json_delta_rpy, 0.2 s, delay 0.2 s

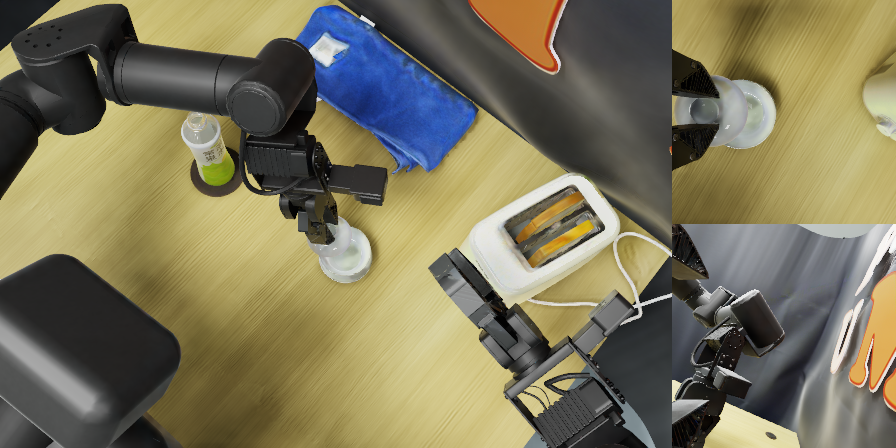R 419 -154 382, 16 98 8, 42 0 -91, 101. L 409 17 134, 7 -24 -97, -87 -49 6, 25. Camera 161 -218 1197, 23 21 -95, 66 -75 0

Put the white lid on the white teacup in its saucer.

{"left": {"position": {"x": -1.3, "y": -0.9, "z": -5.9}, "rotation": {"roll": 1.7, "pitch": 0.0, "yaw": -0.2}, "grip": 0.12}}
